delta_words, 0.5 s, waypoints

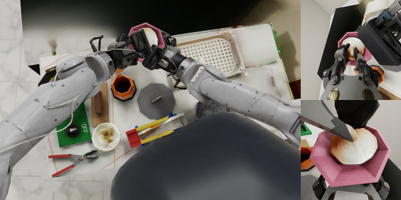R -8 840 378, -74 19 64, 51 -46 73, 95. L -25 771 343, 63 47 61, 39 49 -78, 12. Camera 1011, 0 98 21, 100 0 0

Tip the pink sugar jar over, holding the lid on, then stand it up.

R left 1 up 66 tipaway 19 ccw 2 tipright 7 close 41 L left 6 up 42 near 19 tipaway 18 ccw 1 tipright 8 close 12
